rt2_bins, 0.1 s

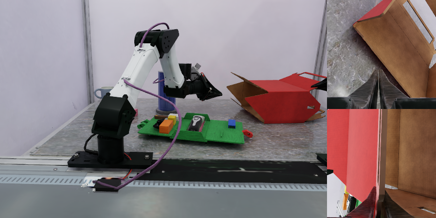R 387 -380 139, 69 69 -22, 7 -37 -93, 2. L 504 -42 86, 54 -84 -4, -58 -40 71, 0. Camera -551 157 300, 96 4 -26, 4 -100 0

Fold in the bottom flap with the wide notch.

0 128 128 128 128 128 128 255 128 128 128 128 128 128 255
